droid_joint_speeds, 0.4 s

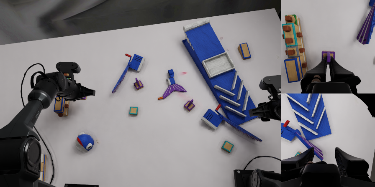R joints -18 67 -42 1 59 -17, 203 -356 140, 16 -3 -99, -1 -100 3, 48. L joints 5 102 -64 -5 43 12, 369 280 95, 27 -6 -96, -19 -98 1, 5. Camera -4 -1 843, 42 6 -91, -8 -99 -10

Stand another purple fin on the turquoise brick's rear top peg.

[0.00, 0.00, 0.00, 0.00, 0.00, 0.00, 0.52, 0.22, 0.32, -0.63, 0.00, 0.30, 0.04, 1.00]
